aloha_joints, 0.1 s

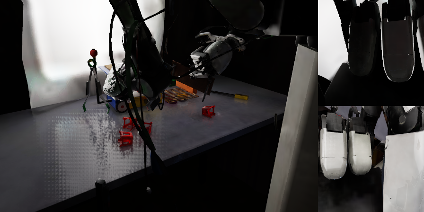R joints -21 -45 34 58 -36 142, 337 -42 173, 55 9 -83, 44 -87 20, 3, tips 41 85 64, 42 55 69, 27 74 5, 41 73 -7, 56 69 -19. L joints 73 -40 24 -52 -80 31, 337 160 165, 41 -91 2, 91 41 -6, 24, tips 35 -98 73, 36 -47 76, 19 -74 13, 33 -75 -3, 47 -74 -14. Camera -288 583 412, 73 -56 -38, -61 -79 0
[1.268, -0.703, 0.412, -0.904, -1.396, 0.548, 0.26, 0.035, -0.098, 0.073, 0.036, -0.047, 0.076, 0.019, -0.074, 0.013, 0.033, -0.075, -0.003, 0.047, -0.074, -0.014, -0.359, -0.782, 0.597, 1.004, -0.624, 2.476, 0.04, 0.041, 0.085, 0.064, 0.042, 0.055, 0.069, 0.027, 0.074, 0.005, 0.041, 0.073, -0.007, 0.056, 0.069, -0.019]

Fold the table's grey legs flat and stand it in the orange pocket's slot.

[1.302, -0.769, 0.381, -0.804, -1.466, 0.551, 0.16, 0.035, -0.096, 0.072, 0.036, -0.050, 0.075, 0.019, -0.074, 0.013, 0.033, -0.075, -0.003, 0.047, -0.074, -0.014, -0.354, -0.746, 0.596, 1.129, -0.616, 2.464, 0.00, 0.041, 0.085, 0.064, 0.042, 0.055, 0.069, 0.027, 0.074, 0.005, 0.041, 0.073, -0.007, 0.056, 0.069, -0.019]
